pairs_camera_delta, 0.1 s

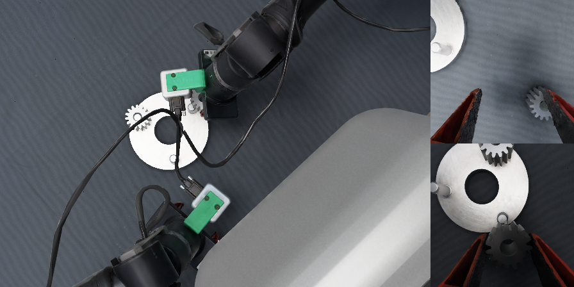R -15 -75 884, -33 18 93, -10 -98 16, 42. L -32 127 852, 22 -13 97, 77 64 -9, 65. Camera 921, 0 -15 -99

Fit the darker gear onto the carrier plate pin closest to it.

R: position x=-9 y=+4 z=+1 rotation rx=+0.0 ry=-0.8 rz=-0.1 grip=-42 | L: position x=+10 y=+20 z=-1 rotation rx=-0.4 ry=+0.6 rz=+1.4 grip=+1
